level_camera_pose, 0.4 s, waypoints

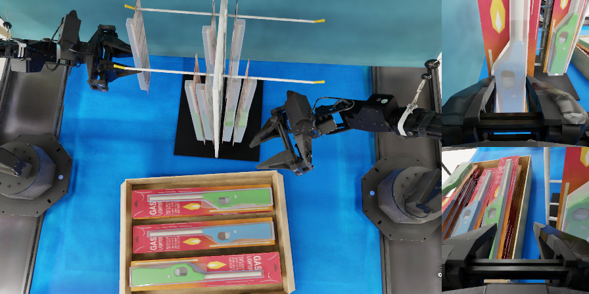R 90 764 195, -85 43 -30, -22 23 95, 50. L -192 756 417, 99 11 -8, -8 1 -100, 36. Camera 916, 1 96 27, 100 -1 0
R522691299415543470478523595050 L452689354599511492492501400036

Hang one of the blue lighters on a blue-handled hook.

R517687285439570462472527592050 L453689354599511492491501400000
